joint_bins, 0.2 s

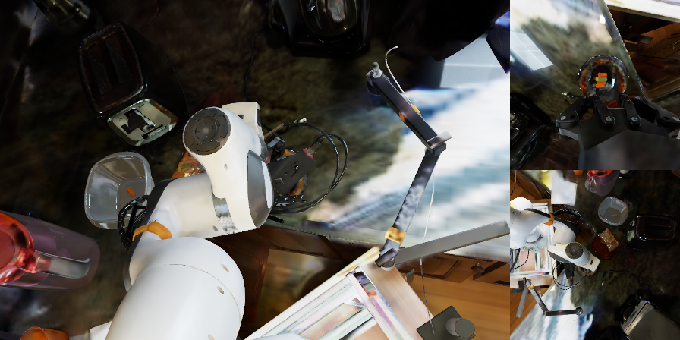R joints -15 -24 -21 -164 -13 150 -36, 323 -206 82, 12 -6 -99, -18 98 -8, 39. Camera -44 -251 961, 40 7 -91, -51 -81 -28

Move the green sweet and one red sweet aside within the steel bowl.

128 129 127 128 128 129 127 110
